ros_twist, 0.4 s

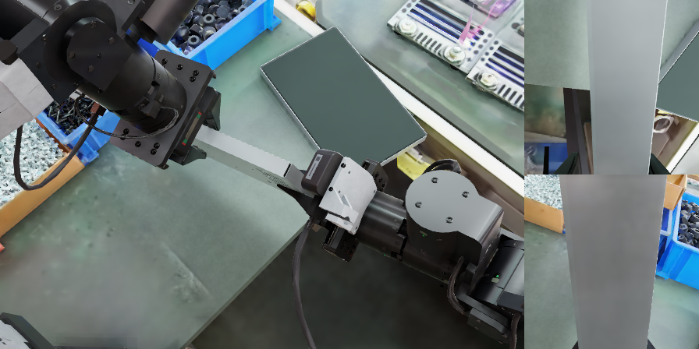R 204 1 166, 49 83 -25, 87 -44 23, 16. L 238 99 213, 10 -28 -96, 87 -45 22, 31. Camera -4 -1 697, 38 6 -92, 2 -100 -6

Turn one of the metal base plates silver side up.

right_twist: {linear: {x: -0.001, y: 0.000, z: -0.004}, angular: {x: -0.01, y: 0.01, z: 0.01}}
right_gripper: {position: 0.045}
left_twist: {linear: {x: 0.001, y: -0.001, z: 0.002}, angular: {x: -0.01, y: -0.01, z: -0.01}}
left_gripper: {position: 0.000}
